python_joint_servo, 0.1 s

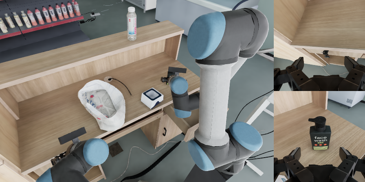R joints -193 -66 147 -222 -110 17, 478 -390 104, 64 -50 -59, -63 -78 -2, 85. L joints -248 -119 157 -118 -48 -79, 339 285 100, 57 37 -73, 22 -93 -30, 85. Camera -66 184 777, 60 -35 -71, -51 -86 0
right.servo_j([-3.368, -1.149, 2.562, -3.876, -1.924, 0.289])
right.gripper.move(0.085)
left.servo_j([-4.336, -2.074, 2.743, -2.057, -0.842, -1.380])
left.gripper.move(0.085)

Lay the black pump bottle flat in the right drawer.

right.servo_j([-3.353, -1.129, 2.553, -3.903, -1.949, 0.282])
